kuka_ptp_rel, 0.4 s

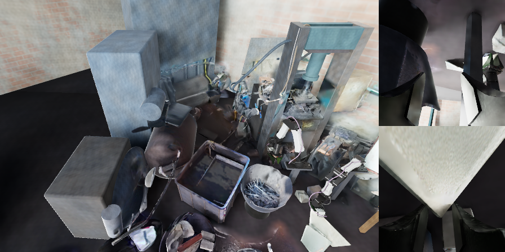R joints 124 184 81 17 -3 -55, -141 18 50, -9 3 -100, 2 100 3, 33. L joints 30 122 42 -21 -12 11, 134 356 332, -27 8 -96, 29 -94 -16, 52. Camera -1257 1092 1836, 78 5 -62, 6 -100 0

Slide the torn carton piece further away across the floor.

R: PTP_REL {A1 1.00, A2 0.92, A3 8.49, A4 -7.36, A5 -0.18, A6 -2.04}
R: GRIP(0.0)
L: GRIP(52.7)
